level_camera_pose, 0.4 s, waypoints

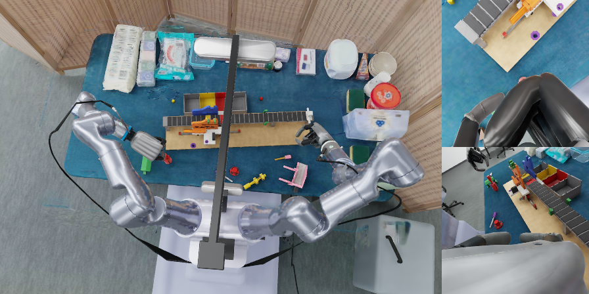R 281 1113 370, -87 49 9, 30 36 88, 13, tips -10 102 112, -23 122 132, -28 81 85, -45 82 78, -63 85 73. L -240 1165 344, 18 96 19, 73 0 -69, 30, tips -4 91 121, 14 122 147, 16 84 79, 34 89 74, 51 87 66. Camera 1304, 0 96 29, 100 0 0
R570778342413549509530536588013t500500500i500500500m500500500r500500500l500500500 L440791336518596519573500431030t500500500i500500500m500500500r500500500l500500500

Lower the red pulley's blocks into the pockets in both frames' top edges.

R570778342413549509530536588011 L442794332518597519572500431035
